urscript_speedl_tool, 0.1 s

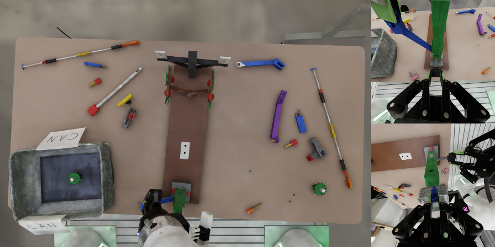R -109 623 -195, -32 95 3, -10 0 -100, 20. L -43 737 -286, 8 70 71, 99 0 -11, 30. Camera 852, -2 100 2, 100 2 0

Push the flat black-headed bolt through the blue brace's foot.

speedl(in_tool([0.000, 0.000, 0.000, 0.00, 0.00, 0.00]), a=5) # right
rq_move(254) # right
speedl(in_tool([0.011, 0.003, 0.012, 0.00, 0.00, 0.00]), a=5) # left
rq_move(255) # left
